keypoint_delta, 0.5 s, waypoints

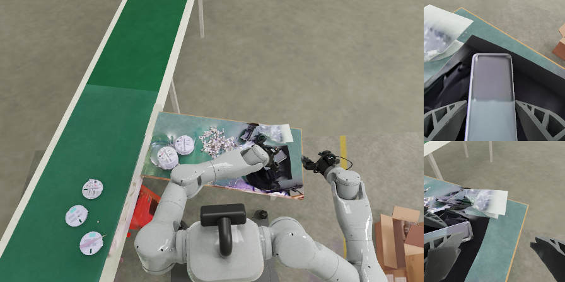R 443 1080 516, -19 58 80, 98 3 21, 79. L 299 1210 559, 54 78 33, 52 0 -85, 49. Camera 1299, -1 87 49, 100 2 0

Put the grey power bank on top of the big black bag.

R500500500 L501503500478501537522500465
